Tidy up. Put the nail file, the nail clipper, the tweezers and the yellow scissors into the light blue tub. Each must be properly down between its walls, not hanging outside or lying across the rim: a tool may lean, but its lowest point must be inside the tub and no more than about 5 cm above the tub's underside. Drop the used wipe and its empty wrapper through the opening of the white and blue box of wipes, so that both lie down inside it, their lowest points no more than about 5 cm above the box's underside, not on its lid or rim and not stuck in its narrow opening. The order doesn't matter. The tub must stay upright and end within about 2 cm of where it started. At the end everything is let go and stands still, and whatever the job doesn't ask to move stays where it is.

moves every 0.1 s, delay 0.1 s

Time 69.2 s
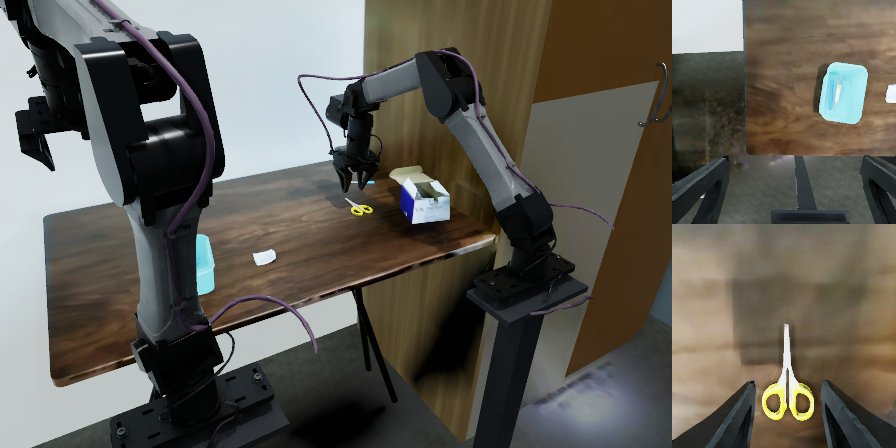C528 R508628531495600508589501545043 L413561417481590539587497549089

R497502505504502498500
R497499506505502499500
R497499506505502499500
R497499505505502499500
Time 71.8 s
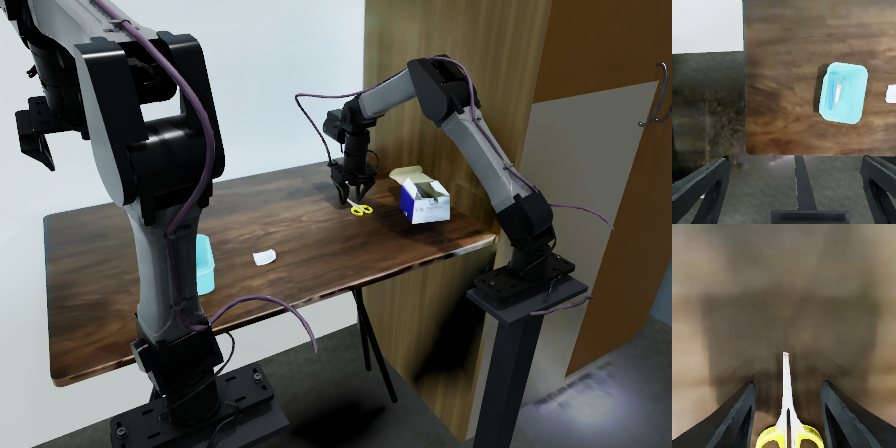C528 R507636533496599513590498543043 L413561417481590539587497549089

R500509498499500499495
R500509498499500499493
R501509498498500499493
R502509498498500499493
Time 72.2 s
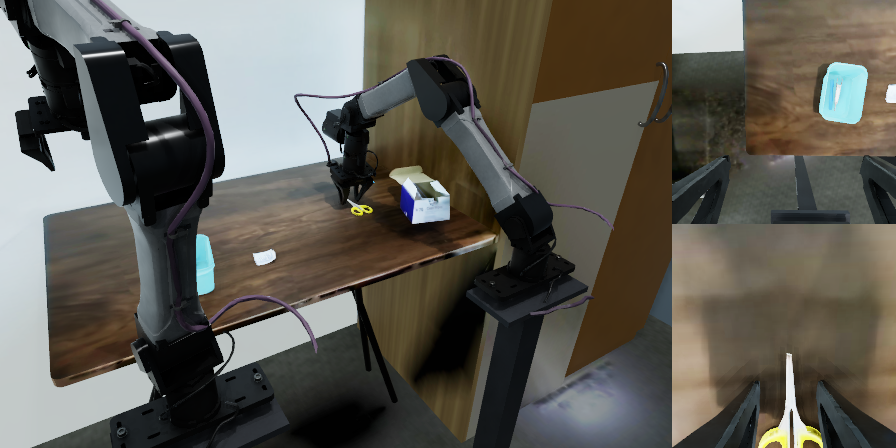C528 R507636533495599513590499543034 L413561417481590539587497549089

R503509499498500499493
R503509499498500499493
R503508498498500499493
R503508498498500498493
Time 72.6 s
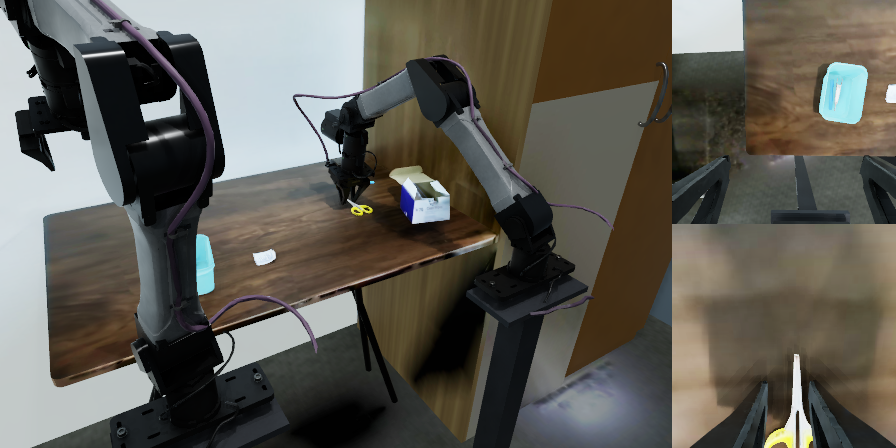C528 R506636532495599513590499544026 L413561417481590539587497549089

R504509498498500498493
R504508498498500498493
R504508497498500498493
R504509497498500498493
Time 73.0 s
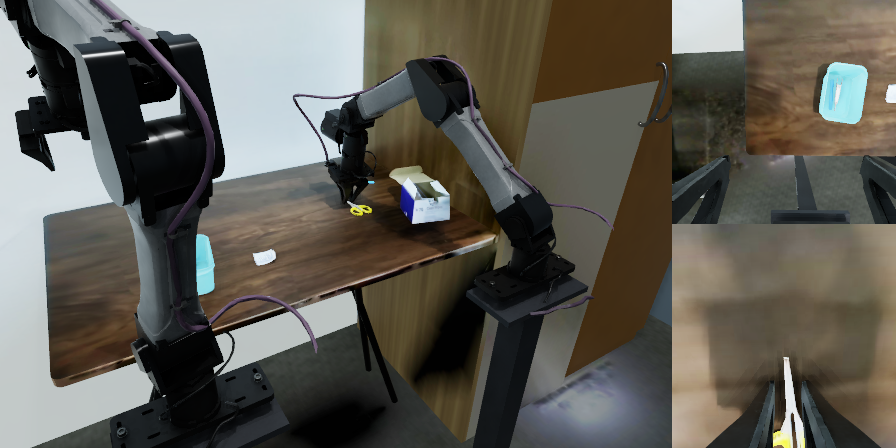C528 R505636533494599514590499544016 L413561417481590539587497549089

R504508497498500498494
R505508497498500498495
R505508497498500498495
R505508497498500498495
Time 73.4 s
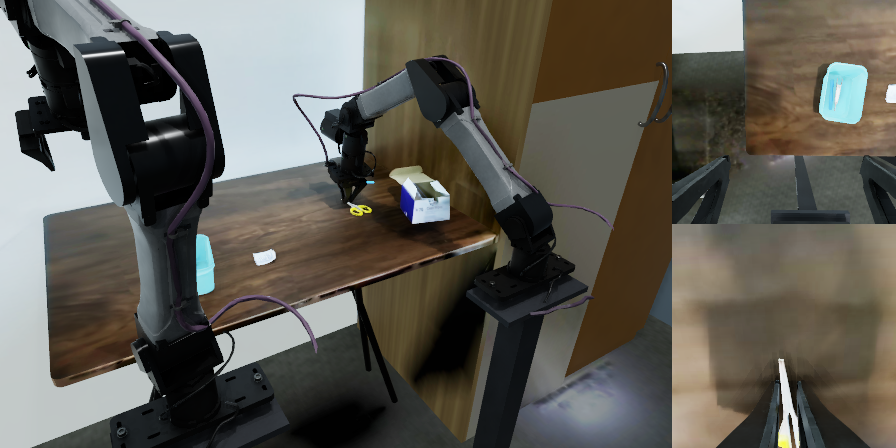C528 R505636533494599514590499544011 L413561417481590539587497549089

R505508496498500498506
R505501496498500498500
R505493497498500498500
R505482497498500498500
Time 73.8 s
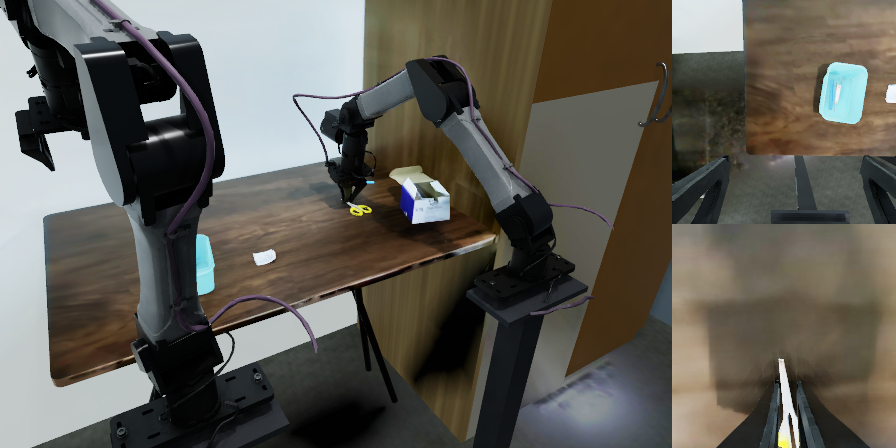C528 R505636533494599514590499544011 L413561417481590539587497549089

R504471497
R503462498
R501454501
R499459503
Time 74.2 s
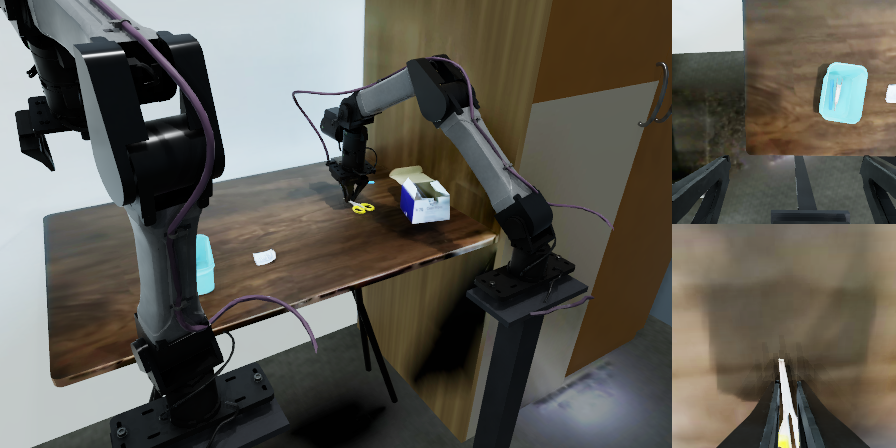C528 R507633531497599510590498544011 L413561417481590539587497549089

R499466503
R499471503
R498472504503500502500
R497472506503500503500
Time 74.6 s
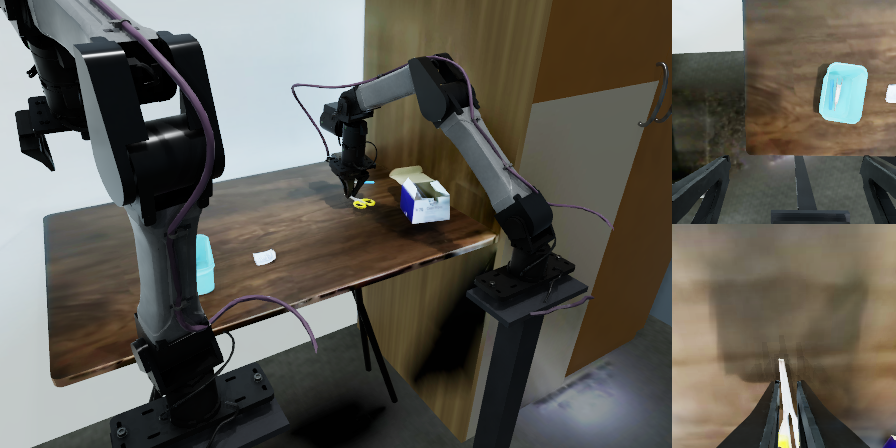C528 R507631530499600509590497544011 L413561417481590539587497549089

R496473506504500504500
R497477505503500503500
R499482503503500503500
R498483503503500503500
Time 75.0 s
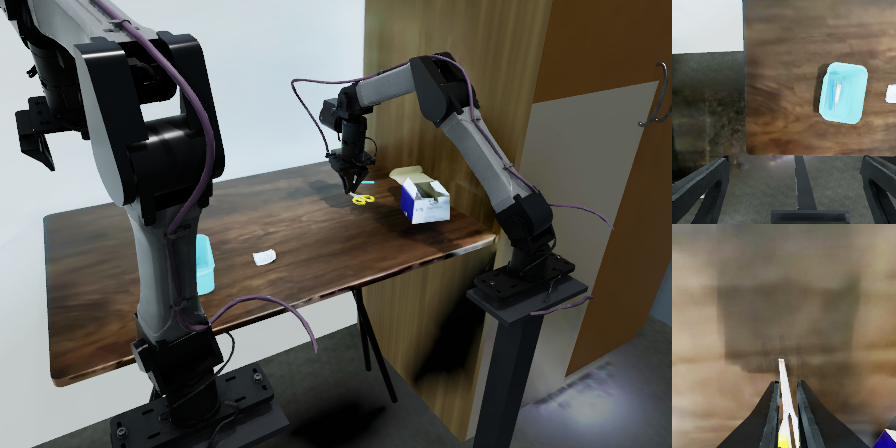C528 R507629531498600510590497544011 L413561417481590539587497549089

R498486503503500503500
R499493502
hold
R501506499
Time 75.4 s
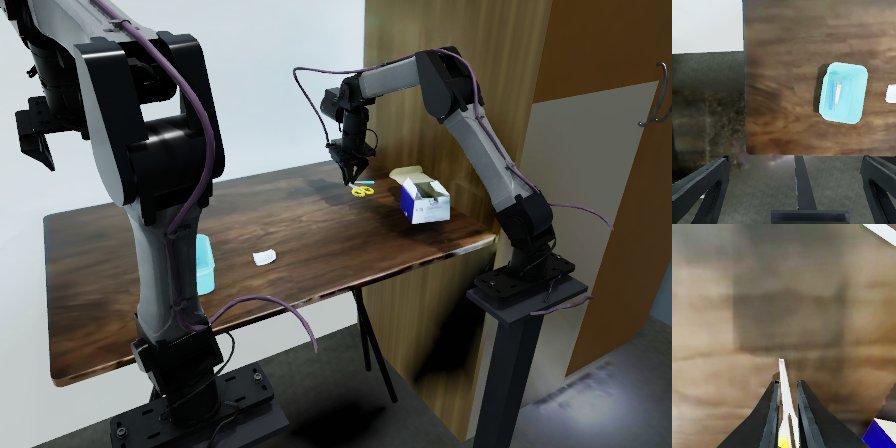C528 R506623532496599513590498544011 L413561417481590539587497549089

R501506498
R501506498
R501506498
R500506499
R499504500
R499504500
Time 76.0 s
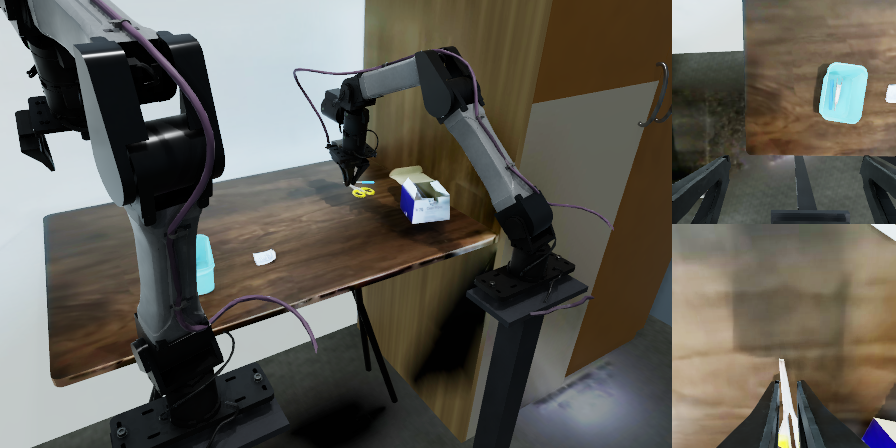C528 R507624532496599512590498544011 L413561417481590539587497549089

R499503500
R499503499
R500504499
R500503499
R500503499
R500503499
R494494493500500500500
R488484487502499502500
R479478479503500504500
R472473471505500506500
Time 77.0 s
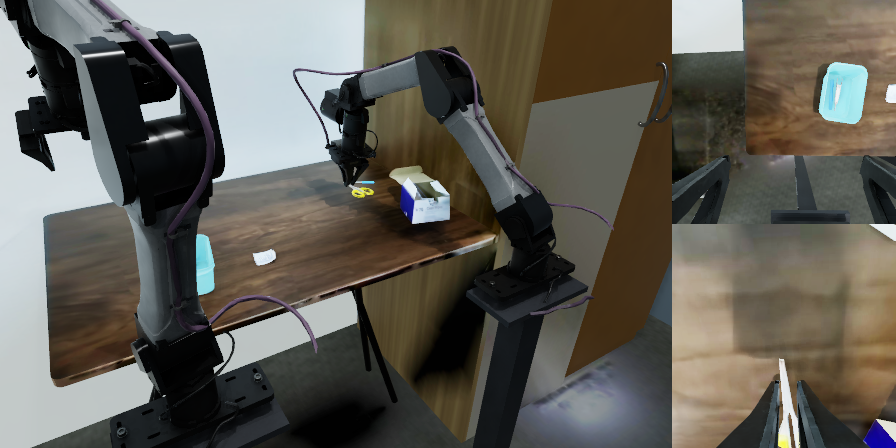C528 R506624531496599512590498544011 L413561417481590539587497549089

R465465470507500508500
R463461472509500510500
R463462476510502511500
R466467477510503510500
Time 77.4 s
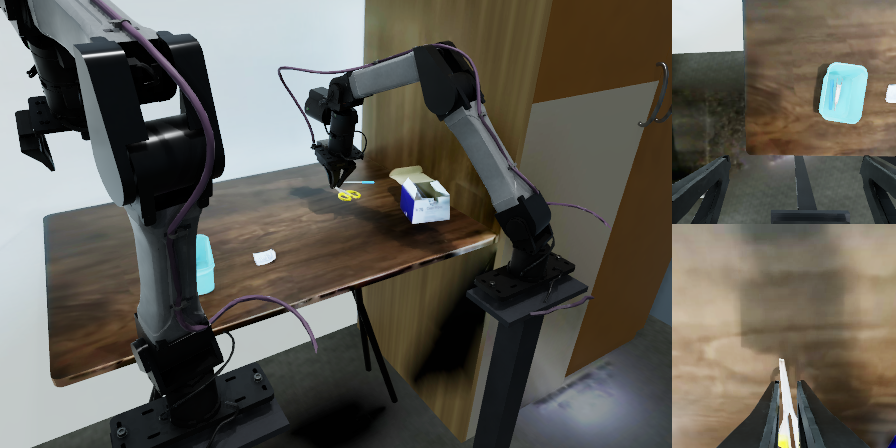C528 R496619520491599515588501547011 L413561417481590539587497549089

R466470476510503510500
R466470476511503510500
R466469476511503511500
R465468477512503512500
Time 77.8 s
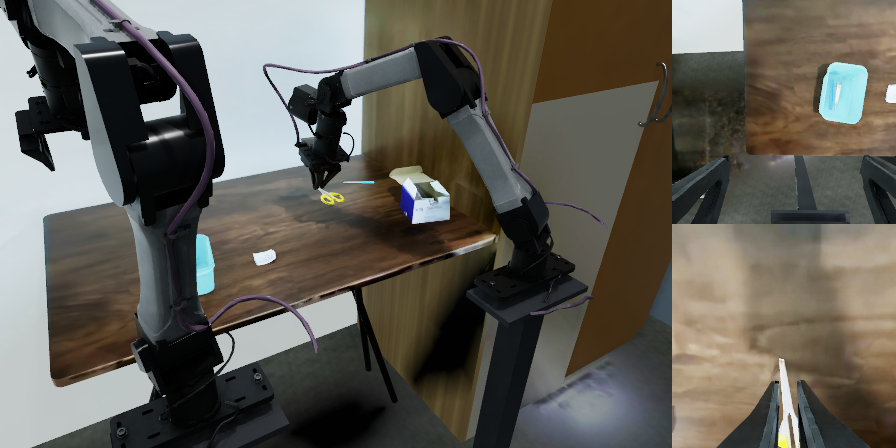C528 R485615509484597521588504548011 L413561417481590539587497549089

R464468478512503513500
R464468478512503513500
R464469477512504513500
R464468477512504513500
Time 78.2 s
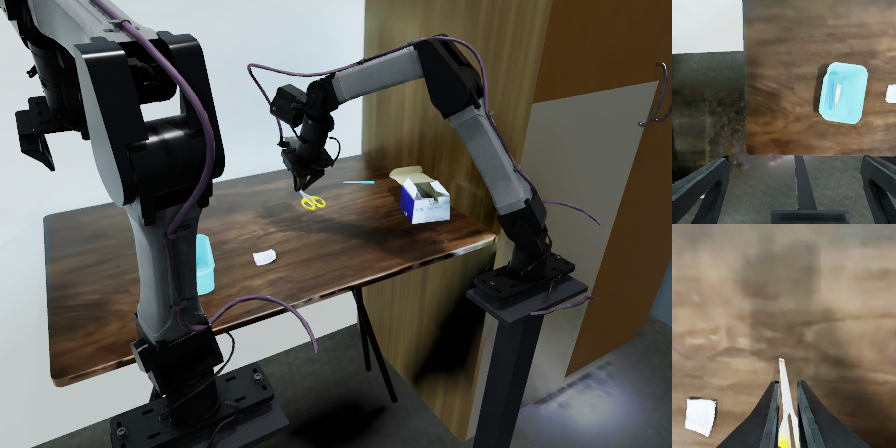C528 R474612499476593528587508549011 L413561417481590539587497549089

R464468477512504513500
R464468478512504514500
R463468478512504514500
R463468478512504515500
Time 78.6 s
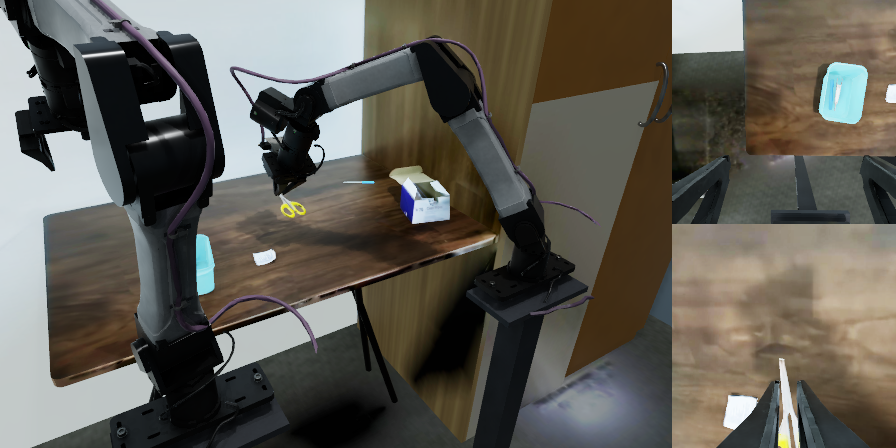C528 R464609489469589534586510551011 L413561417481590539587497549089

R461469478512504515500
R459469478512504515500
R458471479511504515500
R458477479511504514500
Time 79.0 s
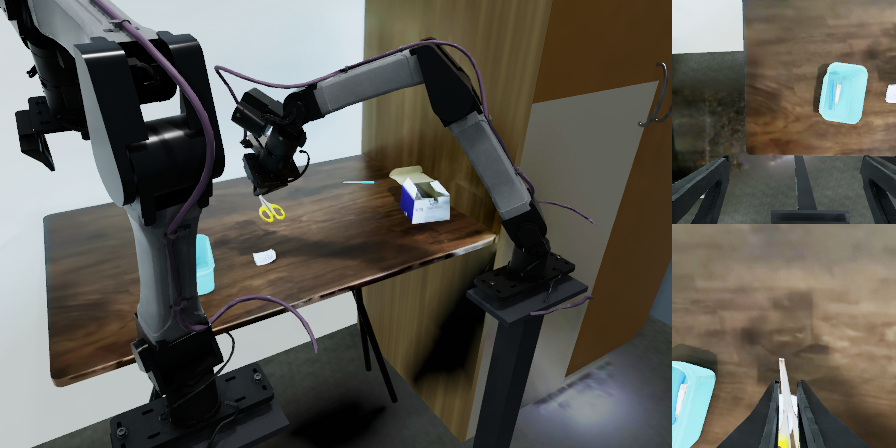C528 R455603480461583540584514552011 L413561417481590539587497549089

R460484478510504512500
R461485477510504512500
R461484476510504512500
R461483475509504512500
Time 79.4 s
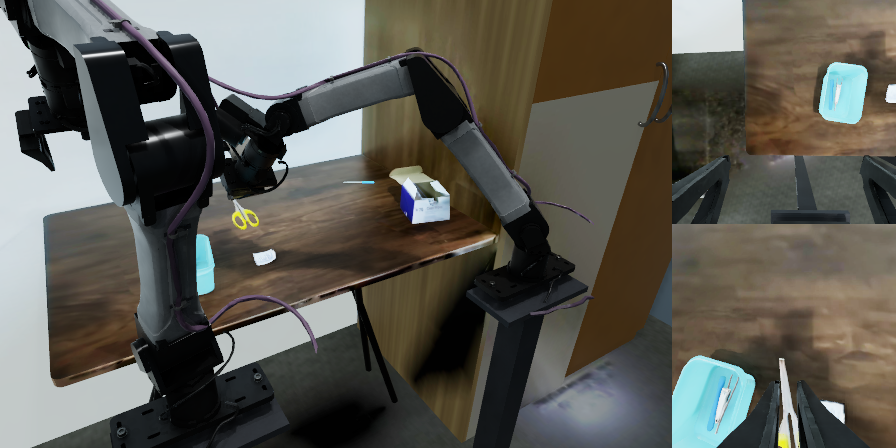C528 R444602470454576546582517554011 L413561417481590539587497549089

R461482476509505513500
R464485477509505512500
R469489480508505510500
R474490484507504509500
